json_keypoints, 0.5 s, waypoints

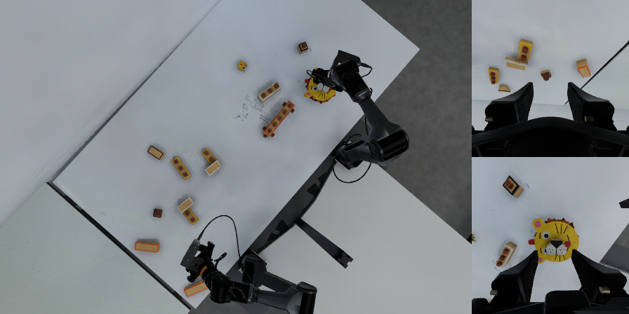R 254 -410 129, 6 -3 -100, -92 -38 -5, 62. L 212 369 167, 55 11 -83, -19 98 0, 50. Camera 284 52 1340, 3 -3 -100, -75 -66 0
{"right": {"points": [246.1, -405.7, 248.6, 291.7, -393.9, 130.9, 215.9, -425.2, 127.0]}, "left": {"points": [146.5, 355.6, 266.8, 205.7, 402.8, 167.4, 219.2, 334.2, 167.4]}}

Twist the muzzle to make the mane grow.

{"right": {"points": [245.9, -402.7, 212.4, 286.2, -390.7, 92.6, 208.4, -419.8, 92.3]}, "left": {"points": [146.4, 355.6, 266.6, 205.5, 403.0, 167.2, 219.0, 334.2, 167.2]}}
